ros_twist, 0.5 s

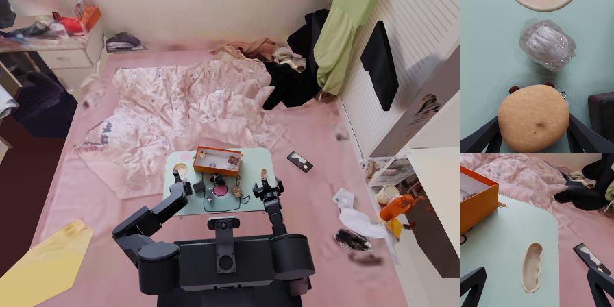R 442 -222 101, 94 1 -34, 12 -95 29, 99. L 452 212 24, 36 3 -93, 23 -97 6, 57. Camera -150 -9 1304, 54 -3 -84, -7 -100 -1

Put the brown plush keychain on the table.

right_twist: {linear: {x: 0.000, y: 0.000, z: 0.000}, angular: {x: 0.00, y: 0.00, z: 0.00}}
right_gripper: {position: 0.099}
left_twist: {linear: {x: 0.001, y: 0.000, z: 0.000}, angular: {x: 0.00, y: 0.00, z: 0.00}}
left_gripper: {position: 0.074}
